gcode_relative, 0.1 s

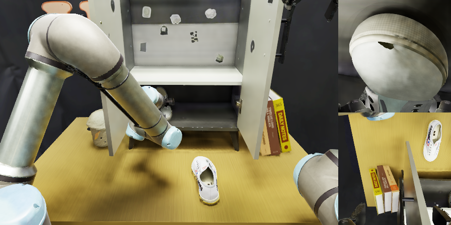R 260 -293 565, 48 -1 -88, 0 100 -1, 88. L 698 102 173, 89 -8 -46, 1 99 -15, 73. Camera -361 7 591, 92 5 -40, 4 -100 -2

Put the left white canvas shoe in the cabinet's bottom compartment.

T2 G91 G1 X0.2 Y-0.1 Z-0.6 A0.0 B0.0 C0.0 S35.3
